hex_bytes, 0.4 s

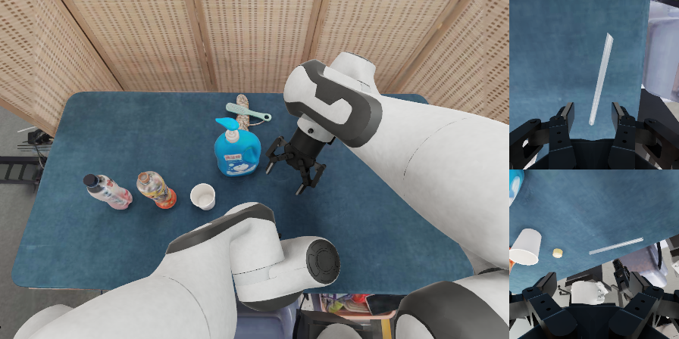R 78 669 236, -39 76 -51, 79 -1 -61, 85. L 33 783 48, -25 97 6, -9 4 -100, 44. Camera 881, 1 93 37, 100 -1 0

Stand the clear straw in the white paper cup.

8008008008008008000008EB8359548457C09387A1
